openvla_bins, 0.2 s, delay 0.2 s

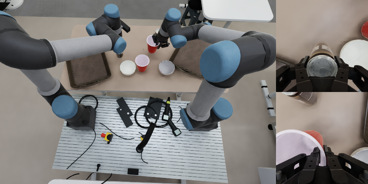R 138 -319 1060, -16 28 95, 84 55 -2, 7. L -133 -302 1034, 0 38 93, 69 67 -27, 50. Camera 988, 0 -38 -93

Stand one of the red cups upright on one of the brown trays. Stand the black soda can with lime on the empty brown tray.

129 127 125 128 128 128 22 127 128 126 128 128 128 28
